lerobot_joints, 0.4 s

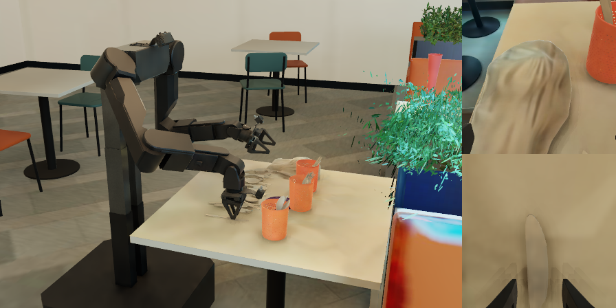R joints -50 33 79 -81 -74 -44 67, 449 -204 22, 1 -1 -100, 7 -100 1, 31. L joints -4 -6 2 104 4 1 -32, 440 251 117, 92 5 -38, 4 -100 -2, 99. Camera 1003 -1722 833, -33 88 -34, 94 35 0
{"right_j1.pos": -49.5, "right_j2.pos": 33.1, "right_j3.pos": 79.2, "right_j4.pos": -81.0, "right_j5.pos": -74.0, "right_j6.pos": -43.6, "right_j7.pos": 66.5, "right_grip.pos": 31, "left_j1.pos": -4.4, "left_j2.pos": -5.6, "left_j3.pos": 2.3, "left_j4.pos": 104.4, "left_j5.pos": 4.2, "left_j6.pos": 1.0, "left_j7.pos": -32.3, "left_grip.pos": 99}

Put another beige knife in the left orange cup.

{"right_j1.pos": -48.9, "right_j2.pos": 32.6, "right_j3.pos": 79.4, "right_j4.pos": -79.8, "right_j5.pos": -74.2, "right_j6.pos": -42.8, "right_j7.pos": 65.6, "right_grip.pos": 30, "left_j1.pos": -4.4, "left_j2.pos": -5.6, "left_j3.pos": 2.3, "left_j4.pos": 104.4, "left_j5.pos": 4.2, "left_j6.pos": 1.0, "left_j7.pos": -32.3, "left_grip.pos": 99}
